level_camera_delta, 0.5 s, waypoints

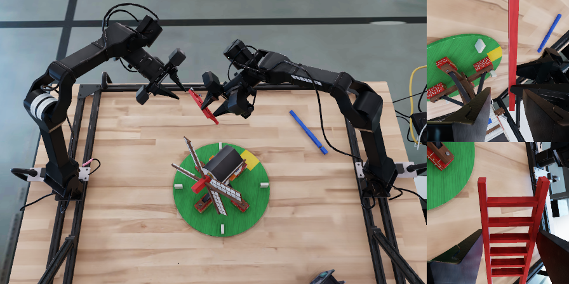R -17 866 498, -73 58 -35, -66 -74 13, 43. L -103 828 535, 70 63 -34, 70 -49 53, 26. Camera 1022, 0 91 41, 100 1 0

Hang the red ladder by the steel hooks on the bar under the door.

R500500500500500500457 L515516509495496496498
